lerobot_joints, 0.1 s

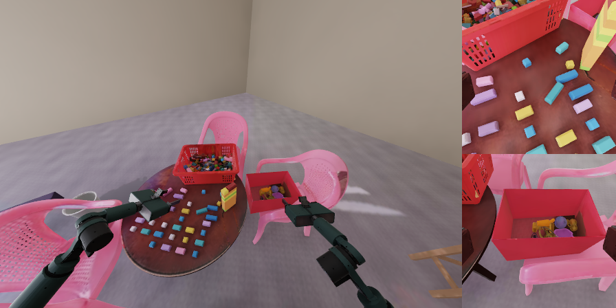R joints 110 -88 56 111 -25 -61 -149, 587 -301 284, 85 8 -53, 9 -100 0, 86. L joints -99 -72 117 -133 -11 63 -3, 603 291 290, 66 -45 -60, -56 -83 0, 86. Base. Head 0 40. Camera 257 1 853, 76 0 -64, 0 -100 0
{"right_j1.pos": 110.3, "right_j2.pos": -88.3, "right_j3.pos": 56.3, "right_j4.pos": 110.8, "right_j5.pos": -25.0, "right_j6.pos": -61.1, "right_j7.pos": -148.5, "right_grip.pos": 100, "left_j1.pos": -99.1, "left_j2.pos": -71.8, "left_j3.pos": 117.4, "left_j4.pos": -133.0, "left_j5.pos": -11.3, "left_j6.pos": 63.3, "left_j7.pos": -2.7, "left_grip.pos": 100, "forward.pos": 0.0, "left.pos": 0.0, "turn_left.pos": 0.0, "pan.pos": 0.0, "tilt.pos": 39.8}

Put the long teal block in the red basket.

{"right_j1.pos": 110.3, "right_j2.pos": -88.3, "right_j3.pos": 56.3, "right_j4.pos": 110.8, "right_j5.pos": -25.0, "right_j6.pos": -61.1, "right_j7.pos": -148.5, "right_grip.pos": 100, "left_j1.pos": -99.1, "left_j2.pos": -71.8, "left_j3.pos": 117.4, "left_j4.pos": -133.0, "left_j5.pos": -11.3, "left_j6.pos": 63.3, "left_j7.pos": -2.7, "left_grip.pos": 100, "forward.pos": 9.2, "left.pos": 4.5, "turn_left.pos": -0.6, "pan.pos": 0.0, "tilt.pos": 39.8}
